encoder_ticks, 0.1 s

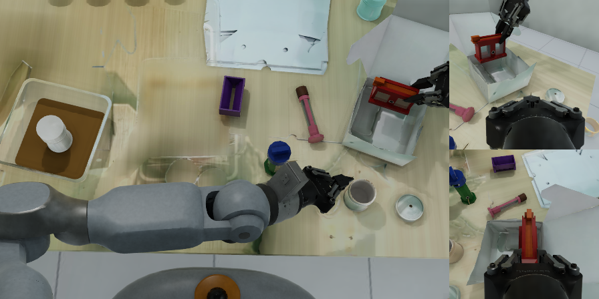R joints 27 40 -95 47 57 4 -63, 601 -387 135, 17 47 -86, 95 -32 1, 26. L joints 11 -72 60 -100 -76 23 -26, 416 -259 125, 36 -75 -56, -84 -52 14, 1. Camera 91 -19 1251, 32 1 -95, 3 -100 0
2350,2505,963,2584,2693,2097,1326,26,2177,1227,2729,911,1189,2311,1754,1

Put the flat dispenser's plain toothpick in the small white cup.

2350,2505,963,2583,2693,2098,1326,0,2163,1206,2745,928,1216,2310,1767,0
